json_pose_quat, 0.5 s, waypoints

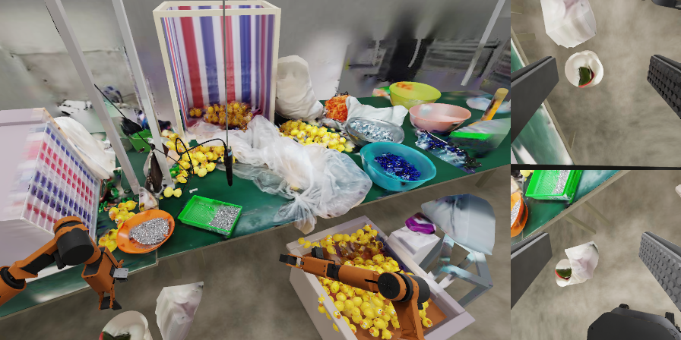R 455 -120 173, 56 47 -68, 7 -85 -53, 72. L 382 398 114, 0 0 -100, -98 -18 0, 73. Base. Head 0 39. Camera 52 0 874, 77 -1 -64, -1 -100 1
{"right": {"position": [0.455, -0.120, 0.173], "rotation": [0.273, -0.915, 0.051, -0.292], "gripper": 0.072}, "left": {"position": [0.382, 0.398, 0.114], "rotation": [0.002, 0.767, -0.642, 0.001], "gripper": 0.073}, "base": [0.000, 0.000, 0.000], "head": [0.000, 0.685]}

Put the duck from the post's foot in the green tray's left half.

{"base": [0.024, 0.005, -0.024]}
